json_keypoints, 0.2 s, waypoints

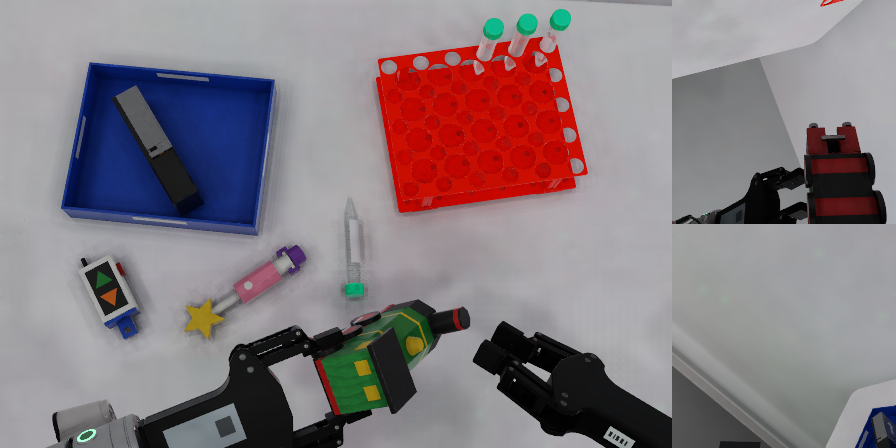R 251 -90 306, 56 81 -19, 47 -50 -73, 30. L 230 30 325, 37 -93 -3, 88 34 32, 48. Camera 172 31 932, 27 0 -96, 0 -100 0
{"right": {"points": [184.4, -187.2, 329.4, 239.6, -77.9, 324.5, 263.0, -102.7, 288.3]}, "left": {"points": [185.3, 141.0, 328.7, 259.5, 41.1, 335.9, 199.6, 18.0, 313.9]}}

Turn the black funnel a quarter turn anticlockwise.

{"right": {"points": [190.1, -178.0, 324.1, 245.3, -68.6, 320.7, 268.4, -92.8, 283.7]}, "left": {"points": [185.4, 141.1, 328.7, 240.2, 33.7, 328.7, 219.1, 25.6, 320.9]}}
